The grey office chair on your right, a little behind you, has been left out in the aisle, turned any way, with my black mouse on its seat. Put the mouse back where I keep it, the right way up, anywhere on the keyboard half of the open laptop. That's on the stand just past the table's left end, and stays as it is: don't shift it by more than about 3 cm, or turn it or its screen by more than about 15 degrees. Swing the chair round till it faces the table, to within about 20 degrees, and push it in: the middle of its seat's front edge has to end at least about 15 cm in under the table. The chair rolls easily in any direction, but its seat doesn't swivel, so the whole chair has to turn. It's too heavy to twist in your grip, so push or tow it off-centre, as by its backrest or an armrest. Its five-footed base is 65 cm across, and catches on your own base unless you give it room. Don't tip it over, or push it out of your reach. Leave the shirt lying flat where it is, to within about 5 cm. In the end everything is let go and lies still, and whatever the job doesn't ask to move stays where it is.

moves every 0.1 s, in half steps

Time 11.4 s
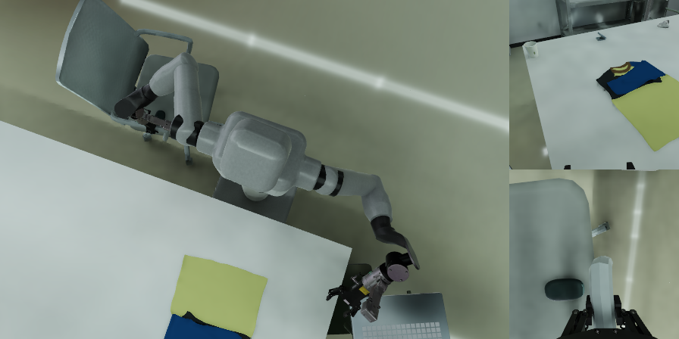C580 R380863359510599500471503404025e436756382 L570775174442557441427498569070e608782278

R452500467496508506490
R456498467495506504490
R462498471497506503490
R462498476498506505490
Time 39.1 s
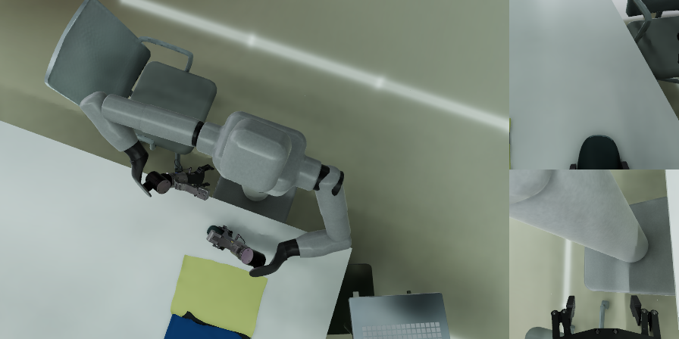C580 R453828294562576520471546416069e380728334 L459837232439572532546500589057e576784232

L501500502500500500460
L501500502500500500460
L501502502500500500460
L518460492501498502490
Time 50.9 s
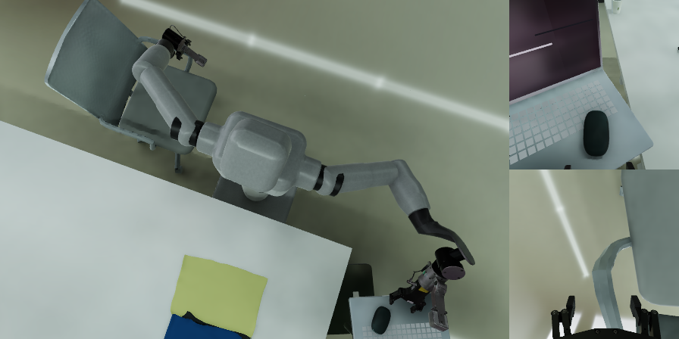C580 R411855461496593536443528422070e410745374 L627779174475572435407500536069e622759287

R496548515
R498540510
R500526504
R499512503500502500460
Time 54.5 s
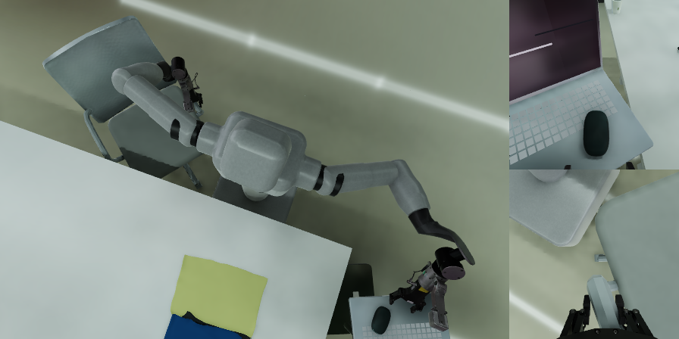C580 R428864388513595471402508481031e396741362 L627779174475572435407500536069e622759287

R505494440486518502490
R504494447487516501490
R499496445487516501490
R497496442487516501490
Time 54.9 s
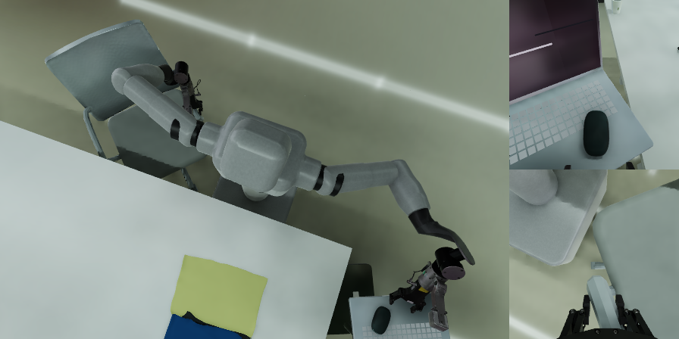C580 R428864378508592462401504490032e395741362 L627779174475572435407500536069e622759287

R499494450487514501490
R494494443486514504490
R491496438486516504490
R496496449489512501490
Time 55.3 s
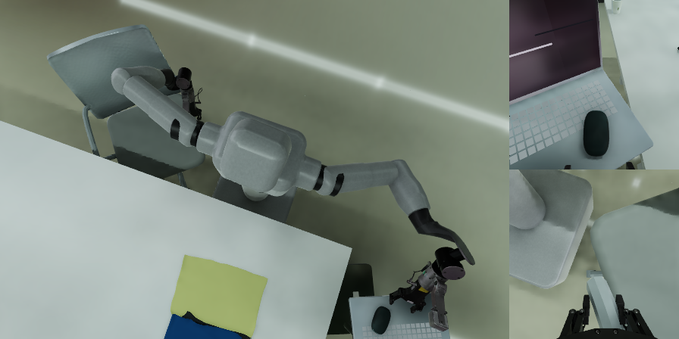C580 R425863367501589455400500499032e395741361 L627779174475572435407500536069e622759287

R490496445490510502490e490502487
R483496435488512503490
R485496443490512502490
R483496440490512502490
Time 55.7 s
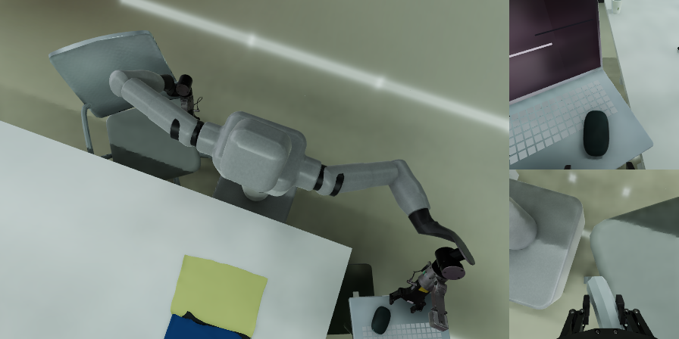C580 R422863357496587450400498506032e393742359 L627779174475572435407500536069e622759287

R480496432491512504490
R482496438491510504490
R480496432490510502490
R477496431492510502490
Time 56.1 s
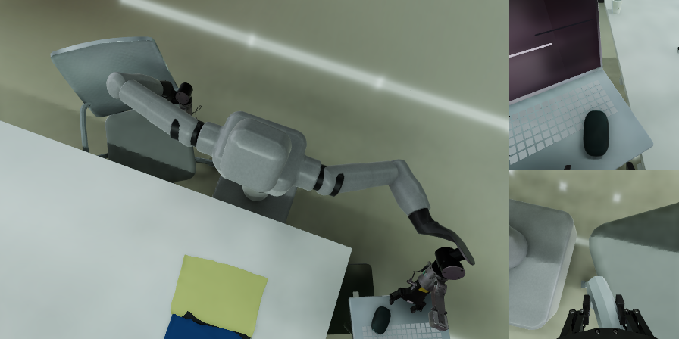C580 R419863347490585448401496512032e391741357 L627779174475572435407500536069e622759287

R479496435493508503490
R477496427491508504490
R476496423492510502490
R477496427492508502490
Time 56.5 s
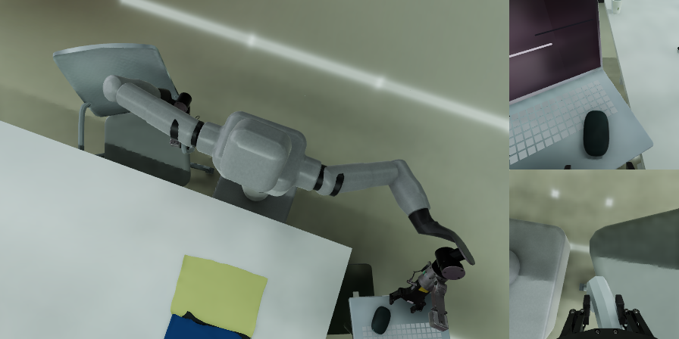C580 R414863336485583447402494518031e389740353 L627779174475572435407500536069e622759287

R476496423493508503490
R475496421493508503490
R476496423493508503490
R475496421495508503490
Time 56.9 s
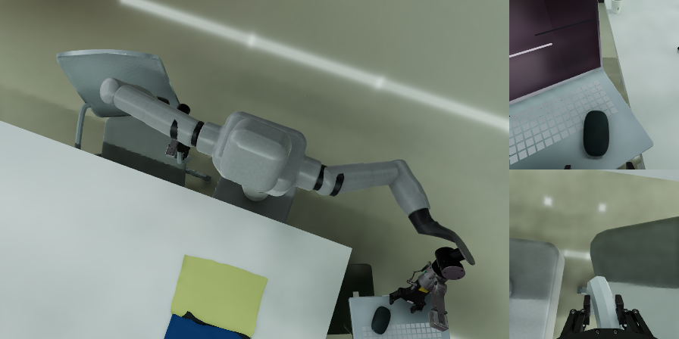C580 R409863321480582446403492524030e387740350 L627779174475572435407500536069e622759287

R474496420495508503490
R474496420493506503490
R476496423494506501490
R479496430496506500490
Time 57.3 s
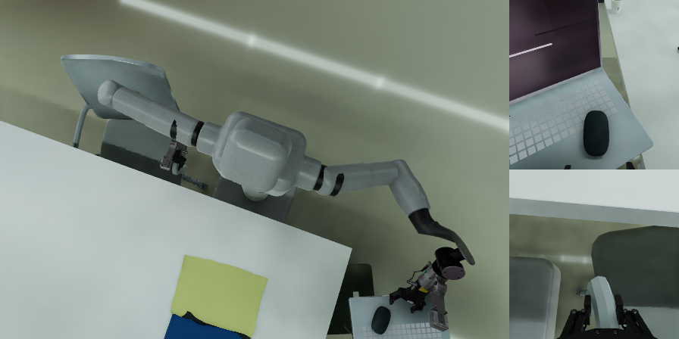C580 R404863308476581446405492529029e385739348 L627779174475572435407500536069e622759287

R480496439495504503490
R483496448495502503490
R489496461
R491494467496502502490
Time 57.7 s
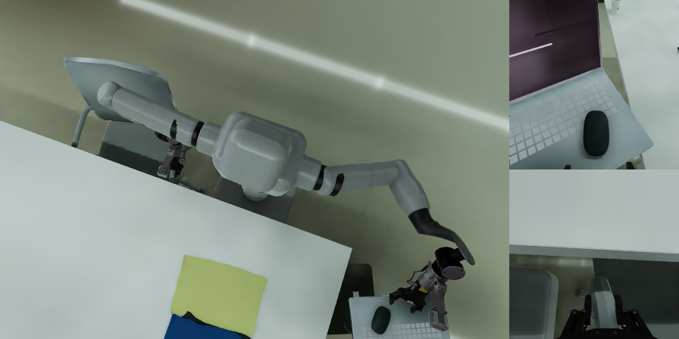C580 R402863301475580445405491530028e385740347 L627779174475572435407500536069e622759287

R493496470
R493496470496504500490
R492494473
R494494477
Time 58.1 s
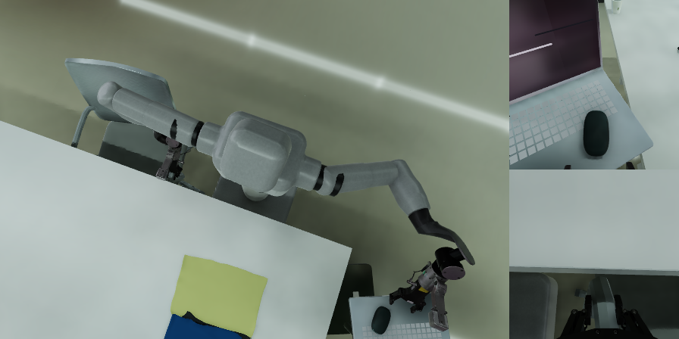C580 R400863298474580446406491532028e385740347 L627779174475572435407500536069e622759287

R496496478
R495496476
R495494476
R497494479
